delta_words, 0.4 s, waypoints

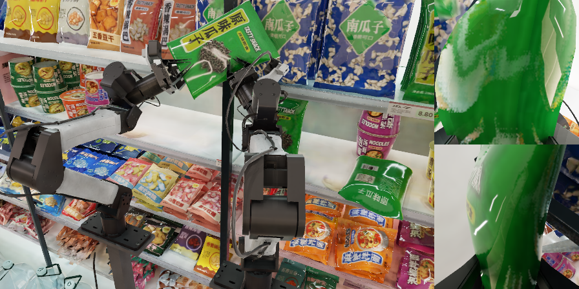R 42 228 860, -38 -50 78, 29 73 62, 38. L -66 239 880, 90 -42 12, -11 -50 -86, 45. Camera 605, 0 47 88, 100 0 0

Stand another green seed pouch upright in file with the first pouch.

R left 1 tipaway 0 close 38 L left 1 tipaway 0 open 53
